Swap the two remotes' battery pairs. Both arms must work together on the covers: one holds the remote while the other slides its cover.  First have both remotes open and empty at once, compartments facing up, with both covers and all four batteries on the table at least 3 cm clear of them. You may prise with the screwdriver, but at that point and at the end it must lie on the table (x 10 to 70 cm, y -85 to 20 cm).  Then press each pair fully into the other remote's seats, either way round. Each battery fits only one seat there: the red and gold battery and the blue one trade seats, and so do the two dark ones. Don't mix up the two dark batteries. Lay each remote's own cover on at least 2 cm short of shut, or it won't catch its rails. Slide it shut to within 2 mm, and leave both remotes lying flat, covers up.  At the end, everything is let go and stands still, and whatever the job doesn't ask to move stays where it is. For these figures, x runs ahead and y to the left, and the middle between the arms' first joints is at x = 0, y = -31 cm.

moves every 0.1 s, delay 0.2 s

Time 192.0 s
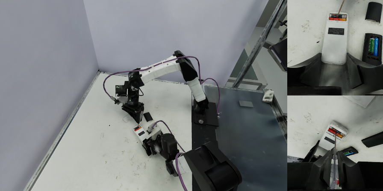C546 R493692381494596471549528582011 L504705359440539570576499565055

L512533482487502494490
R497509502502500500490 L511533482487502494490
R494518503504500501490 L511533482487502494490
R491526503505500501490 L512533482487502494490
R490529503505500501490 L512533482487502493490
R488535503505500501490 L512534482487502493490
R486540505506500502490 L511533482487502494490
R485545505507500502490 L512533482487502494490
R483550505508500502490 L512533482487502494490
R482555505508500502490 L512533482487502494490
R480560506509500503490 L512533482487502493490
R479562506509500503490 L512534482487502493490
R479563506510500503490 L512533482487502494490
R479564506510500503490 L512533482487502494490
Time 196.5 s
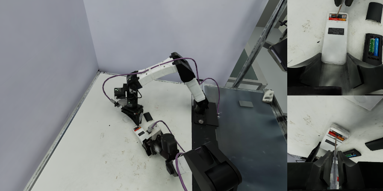C546 R492696379498594467552529580011 L504705359440539570576499566055

R500500500500500500490 L512533483487502494490
R500500500500500500492 L512533483487503494490
R500500499500500500492 L512533483487503494490
R500500500500500500493 L512533483487503493490
R499501501496500497493 L512533483487503493490
R498502503492500495493 L512533483487503493490
R496502505489500492493 L512533483487503494490
R496503506486499491493 L512533483487503494490
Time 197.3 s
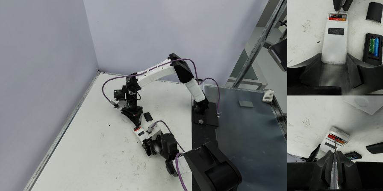C546 R492698379501593463554530578009 L504705359440539570575499566055

R495504506486499491493 L512533483487503493490
R495505506486498492493 L512533483487503493490
R495506506487498493493 L512533483487503494490
R495507507487498493493 L513533483487503494490
R495508507487498493493 L513533483487503494490
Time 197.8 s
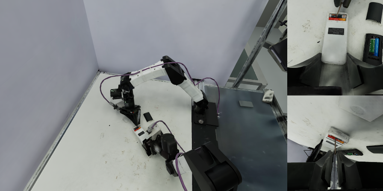C546 R490698380512585449559535572009 L504705359440539570575499566055

R494508508487498493493 L513534483487503493490
R494510508487499494493 L513534483487503493490
R494511508487499494493 L513534483487503493490
R494512508488499495493 L513533483487503494490
R494513509488498495493 L513533483487503494490
